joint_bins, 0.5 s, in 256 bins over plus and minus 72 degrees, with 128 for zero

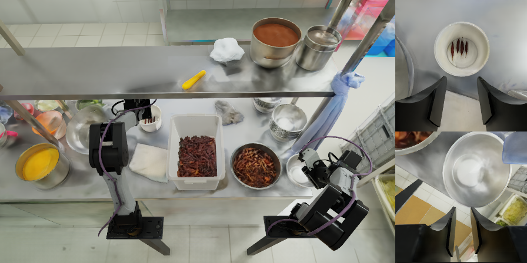R joints -43 66 29 -35 -27 -80, 186 -412 160, 50 14 -85, 60 -77 22, 23. L joints 3 114 73 0 0 -1, 511 322 190, 75 4 -66, 6 -100 1, 50. Camera -171 48 1087, 54 1 -84, 0 -100 -2

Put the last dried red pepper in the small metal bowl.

128 128 128 128 128 128 70 128 128 128 128 128 128 145
